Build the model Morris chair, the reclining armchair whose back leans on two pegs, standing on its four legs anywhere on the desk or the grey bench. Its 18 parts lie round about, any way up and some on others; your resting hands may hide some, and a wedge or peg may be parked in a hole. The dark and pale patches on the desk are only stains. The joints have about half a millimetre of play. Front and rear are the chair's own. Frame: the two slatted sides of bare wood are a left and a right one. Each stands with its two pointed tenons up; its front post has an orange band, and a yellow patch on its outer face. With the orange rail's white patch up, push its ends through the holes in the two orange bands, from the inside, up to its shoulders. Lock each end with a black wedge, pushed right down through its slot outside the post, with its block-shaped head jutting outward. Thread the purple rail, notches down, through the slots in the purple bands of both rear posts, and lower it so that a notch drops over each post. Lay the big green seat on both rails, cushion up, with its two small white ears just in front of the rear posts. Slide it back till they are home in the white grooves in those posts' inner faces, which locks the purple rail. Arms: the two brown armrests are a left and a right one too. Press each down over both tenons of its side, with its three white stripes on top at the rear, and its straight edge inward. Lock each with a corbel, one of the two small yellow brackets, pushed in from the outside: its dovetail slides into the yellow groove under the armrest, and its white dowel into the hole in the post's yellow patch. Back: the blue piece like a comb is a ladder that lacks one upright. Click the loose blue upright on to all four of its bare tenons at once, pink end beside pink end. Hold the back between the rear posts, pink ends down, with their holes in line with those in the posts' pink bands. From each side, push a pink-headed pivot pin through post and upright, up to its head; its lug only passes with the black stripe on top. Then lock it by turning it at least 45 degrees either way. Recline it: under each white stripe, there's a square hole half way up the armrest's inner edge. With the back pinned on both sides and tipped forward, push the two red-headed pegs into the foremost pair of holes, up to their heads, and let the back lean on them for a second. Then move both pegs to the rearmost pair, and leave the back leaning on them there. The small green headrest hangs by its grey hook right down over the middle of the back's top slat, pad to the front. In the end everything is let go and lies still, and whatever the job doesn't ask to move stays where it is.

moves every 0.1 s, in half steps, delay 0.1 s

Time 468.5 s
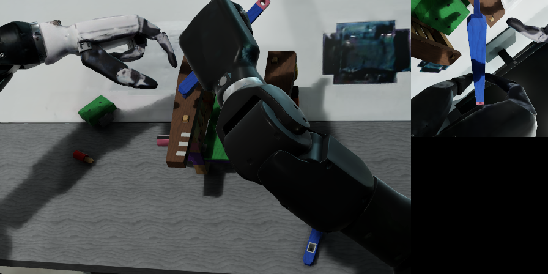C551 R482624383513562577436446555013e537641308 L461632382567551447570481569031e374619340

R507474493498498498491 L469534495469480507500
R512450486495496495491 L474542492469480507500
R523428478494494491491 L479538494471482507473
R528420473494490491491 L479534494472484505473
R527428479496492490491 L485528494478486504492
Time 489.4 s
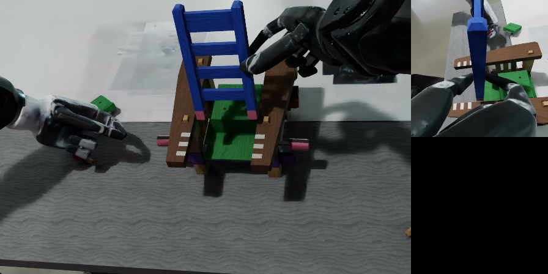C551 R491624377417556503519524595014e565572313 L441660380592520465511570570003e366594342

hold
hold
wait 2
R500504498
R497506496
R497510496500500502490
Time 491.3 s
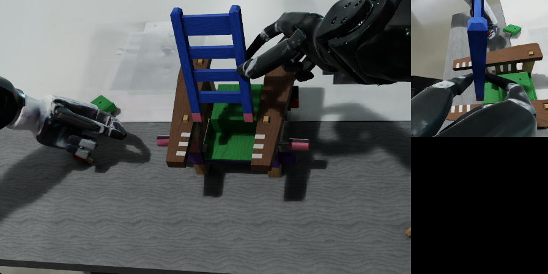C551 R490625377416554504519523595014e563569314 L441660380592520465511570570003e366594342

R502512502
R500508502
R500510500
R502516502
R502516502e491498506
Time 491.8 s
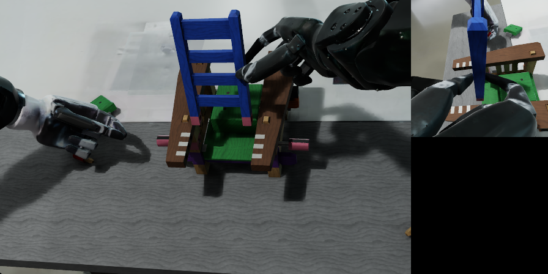C551 R489627376416553504519523595014e561567315 L441660380592520465511570570003e366594342

R502518500e491498508
R500520498
R498514502
R500516500
R502518500
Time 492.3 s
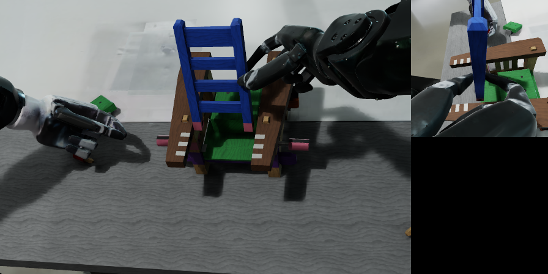C551 R489630376416553504519524595014e560568317 L441660380592520465511570570003e366594342

R502520500
R502520500
R500522498
R500520498
R500520498
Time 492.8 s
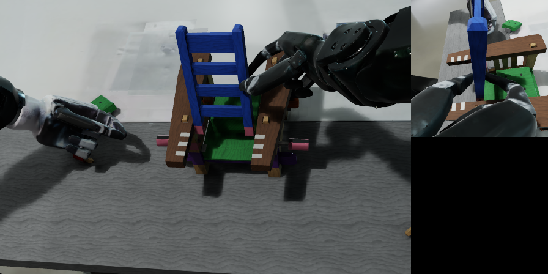C551 R489633377415553504519523595014e560570317 L441660380592520465511570570003e366594342

R500520498
R500520498
R500516498
R500510498
R502506498
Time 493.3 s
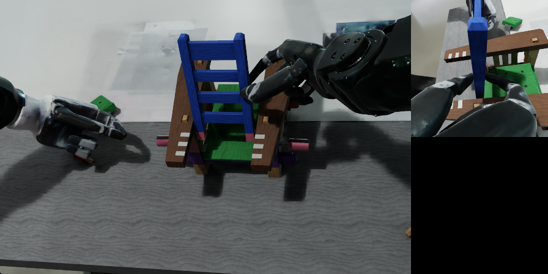C551 R489636377415553504519524595014e559572318 L441660380592520465511570570003e366594342

R502504498
R500504498
hold
hold
hold
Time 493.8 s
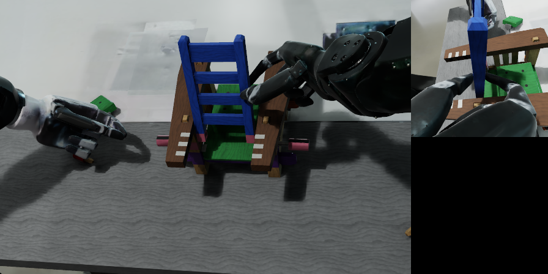C551 R489637376415553504519524595014e559573318 L441660380592520465511570570003e366594342

hold
R500502502
R500504502
R502506500
R502506500
R502508500502500500490
R502510502
R502512500
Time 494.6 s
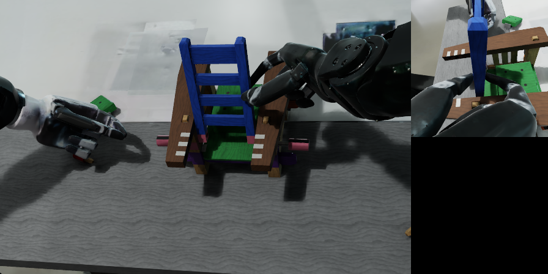C551 R489638377415553504519522596014e559574318 L441660380592520465511570570003e366594342

R500512500
R500510500
R502510500
R502508502
R502504502
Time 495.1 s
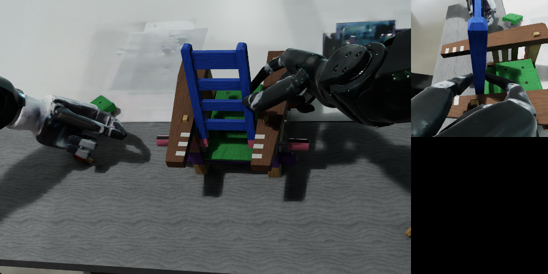C551 R490640377415553504519523596014e559575319 L441660380592520465511570570003e366594342

hold
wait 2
R500502500 L518508497
L529514493
L533514490497500496500
L529510489e527492514
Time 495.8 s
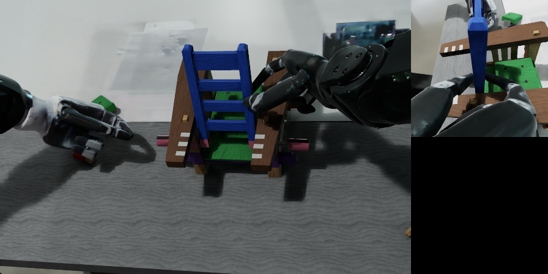C551 R490641377415553504519523596014e559576319 L444662380591521465511570571003e368595343

L523510492e527484516
L517510495
L518500501
L518498499
L518498499e520484511
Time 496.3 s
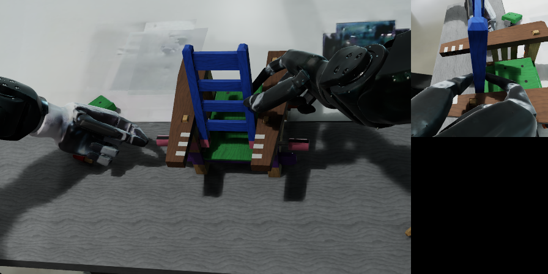C551 R490641377416553504519523596014e559576319 L449664378592519465512571570003e372594345

L518496499e522480510
L516496497
L508496501
hold
hold
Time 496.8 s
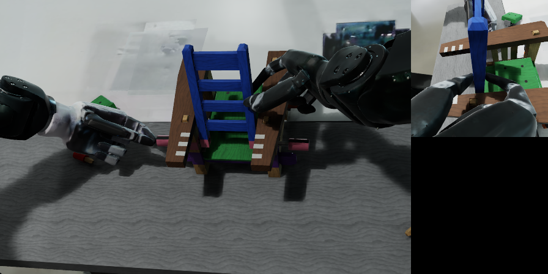C551 R490641377416553504519523596014e559576319 L452663378592519465512571570003e376592347

hold
L506498501502500500500
L513496502
L512496500
L510498498
L510500496e515488506
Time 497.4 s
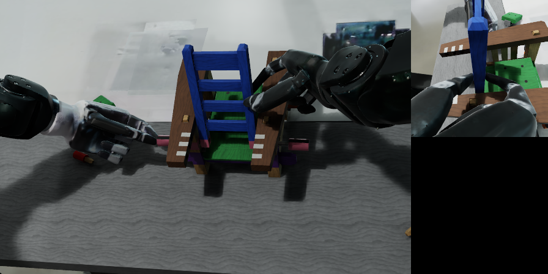C551 R490641377416553504519523596014e559576319 L453663378592519465512570570003e376592347

L511500496e517486507
L513500496
L513498496
L511500494
L511500494
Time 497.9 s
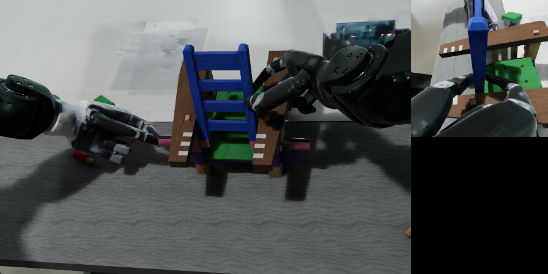C551 R490641377416554504519523596014e559576319 L454664378592520466511570571003e378590348

L509500494
L509498494
L509498494
L507500495
L507500495
L505500495
L505500495
R502500502 L503496495
R504500501 L503494493
L503494495500500500505
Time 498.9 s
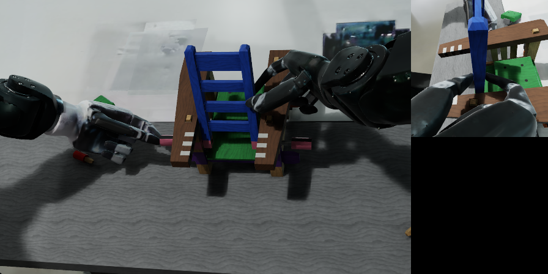C551 R490641377416554504520523595014e559576319 L454664378592520466511570571003e379590348

L502496498500500500505
hold
hold
L496498503
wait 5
L504500499
L508500499
L510498498
L512500498
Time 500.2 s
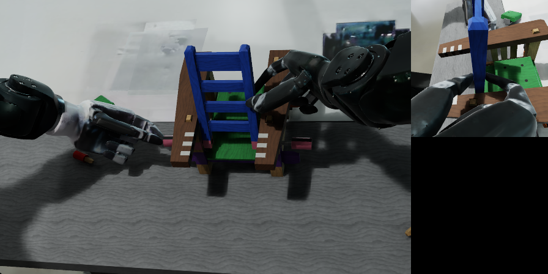C551 R490641377416554504519523595014e559576319 L455663377592520466511570570003e379590348

L514500498
L500500500
L500500500
hold
hold
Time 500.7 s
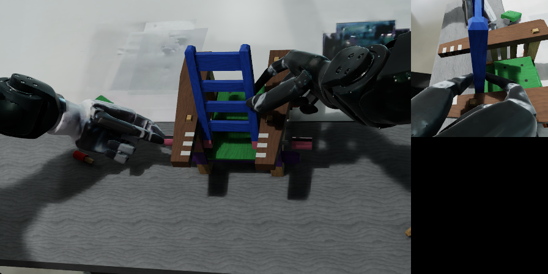C551 R491641377416554504519523595014e559576319 L456662377592520466511570570003e379590348

hold
L504502497
L506500497
L508500497
L510500496
L511498496
L500500500
hold
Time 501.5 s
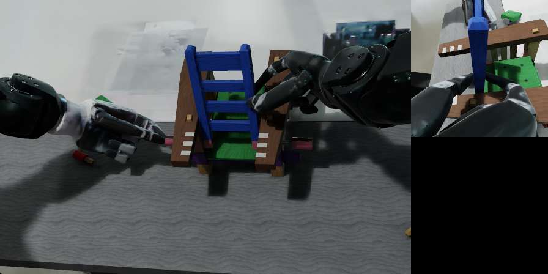C551 R491641377416554504519523595014e559576319 L456662377592520466511570571003e379590349

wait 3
L502500500
L504498499
L506496497
L506496497
L506498499
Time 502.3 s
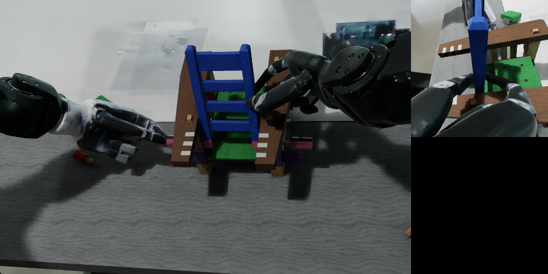C551 R491641377416554504519523595014e559576319 L457662377592520465511570570003e380589349

L506500501e513490504
L506502501e515490506
L504502501
L504498501
L506494501
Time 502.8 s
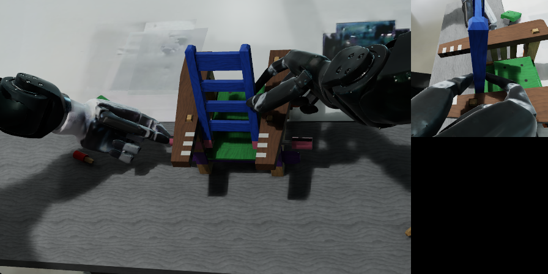C551 R491641377416554504519522595014e559576319 L458662377592520466511570571003e382589349

L506496499
L506498497
L506500497
L504502501
L506500501
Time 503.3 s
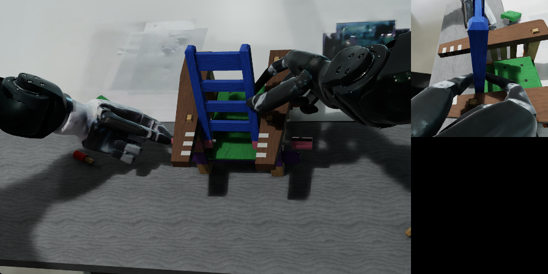C551 R491641377416554504519522595014e559576319 L459662377592520465511570570003e382588350

L506498499
L506498499e509490503
L506498499e509490503
L504498499
L504498499
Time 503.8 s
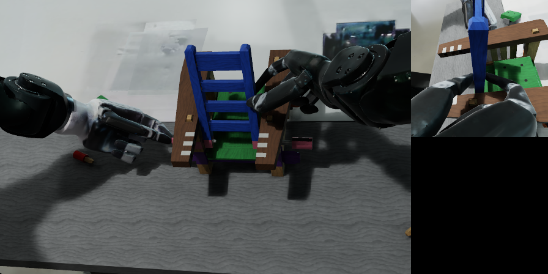C551 R491641377416554504519522595014e559576319 L459662377592520466511570570003e383588350

L504498497
L504498499
L504498499
L504498499
L498502500500498500500
L494506499
L490510500500496502500
L486512500
L486510502500496500530
L482508503500498500530
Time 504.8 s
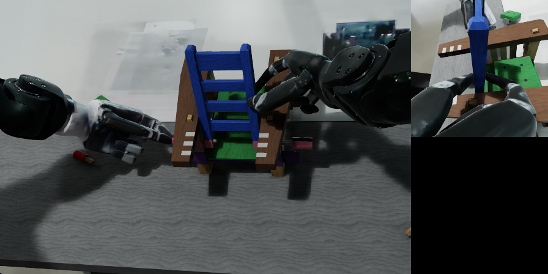C551 R491641377416554505520522595014e559576319 L459662377592520467510570571008e383587350

L486508500498498502516
L488508502498498502505
L488508502
L488508502
L488508502
L488508502
L490506502
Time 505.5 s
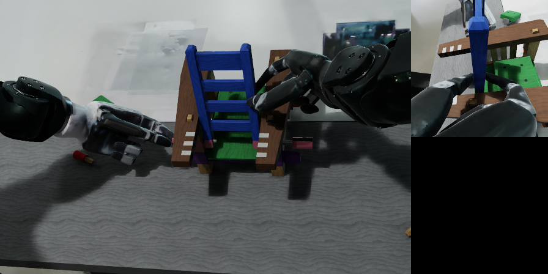C551 R491641377416554505520522595014e559576319 L458663377593520468510570571027e383588350

L494502501
L496502501
hold
hold
L506498501496500501500
L512494500490500502500
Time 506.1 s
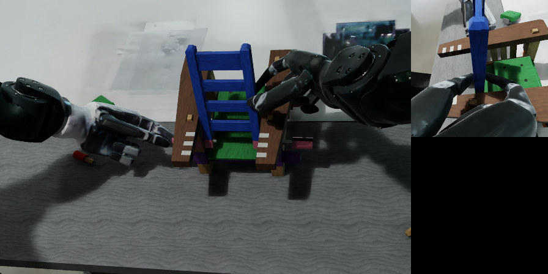C551 R491641377416554505520522595014e559576319 L457663377593520468509570570027e383588350

L518492501486500502500
L522492500484502503500
L521490503486502500500
L519492503488500500500
L518494501490500502500e538482508
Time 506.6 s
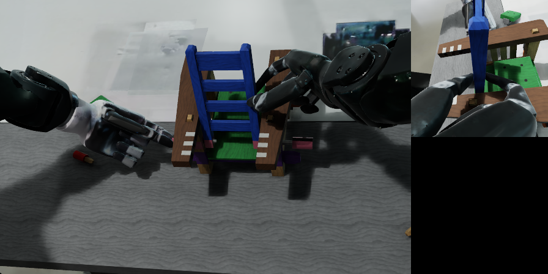C551 R491641377416554505520522595014e559576319 L459664376592518465507580560027e387588351

L520492501492502501500e542478509
L520494499
L520496499
L515498495
L510498498e517488503
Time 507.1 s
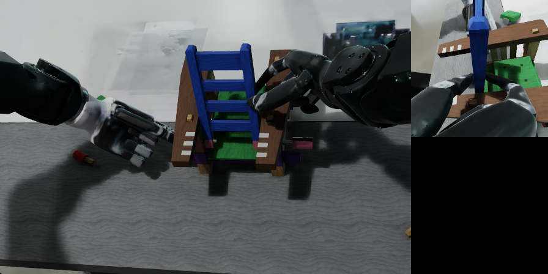C551 R491641377416554505520522595014e559576319 L463663376592517464507583556027e392586352

L506496501e514488502
L504496501
L506492501
L506494501
L504496501
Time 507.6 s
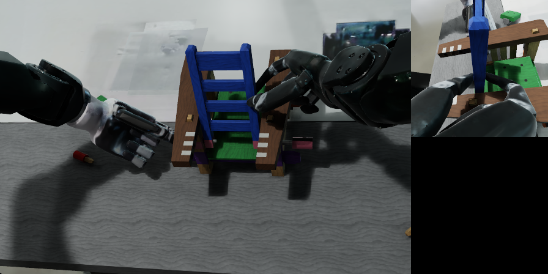C551 R491641377416554505520522595014e559576319 L463663376592517464506583556027e394585352

hold
hold
L500500500500500500482
L498500500500500500482
L500500500500500500492
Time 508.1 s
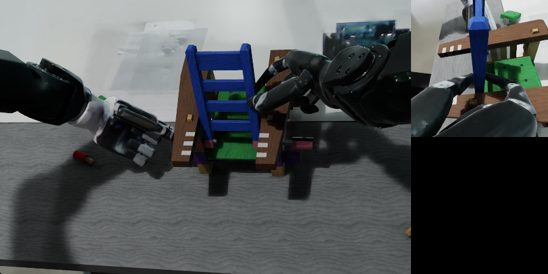C551 R491641377416554505520522595014e559576319 L464663376592517464507582556019e394584352

hold
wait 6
L500498502506500499500
L500498502514500498500
L500500498518500497500
L498502498522500496500
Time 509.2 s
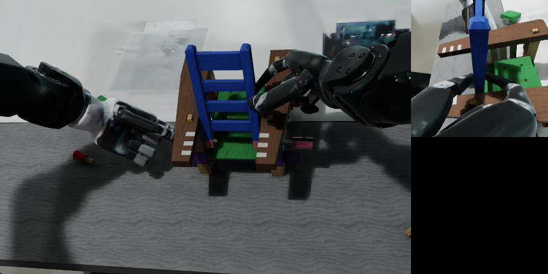C551 R491641377416554505520522595014e559576319 L464663376592518465507579561015e393584352

L498502498528500495500
L497502496532500495500
L499500496534500494500
L499500496534500494500
L499502496533500492500e464538492
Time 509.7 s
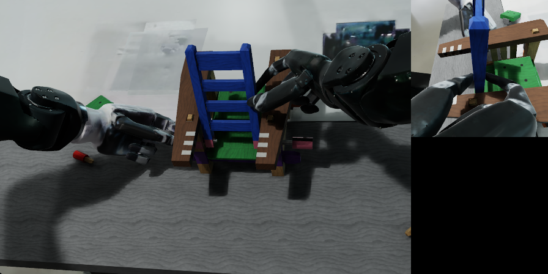C551 R491641377416554505520522595014e559576319 L464663376593524471510559580015e390585351

L499502496533500492500e458548489
L499502494531498491500
L501504492531498491500
L501504494531498493500
L499504496533500492500e469556485
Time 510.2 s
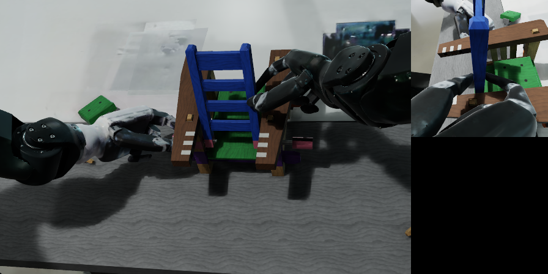C551 R491641377416554505520522595014e559576319 L464663376594527479512530595015e384594350

L500502498533500492500e464564480
L496502501533496490500
L498504498533498492500
L501504496533500492500e482562479
L501504496533500492500e477568473
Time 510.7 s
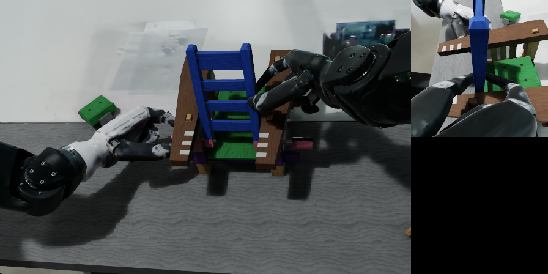C551 R491641377416554505520522595014e560576319 L464663377595529487514497599015e380605347

L498504498531496489500
L497506496531498491500
L499508496533498492500
L498506498534498494500e488562467
L498502498531498493500e485566462
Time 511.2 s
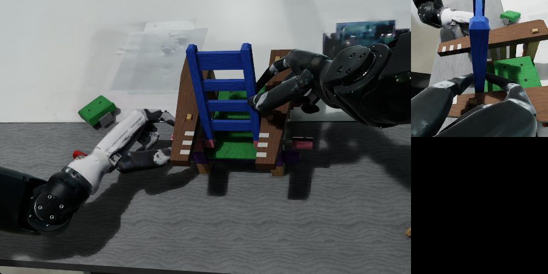C551 R491641377416554505520522595014e560576319 L464663377596526495514466593015e378617342

L494504501525496492500
L496506501521496494500
L498504500512498498500
Le491520485
Le489516486
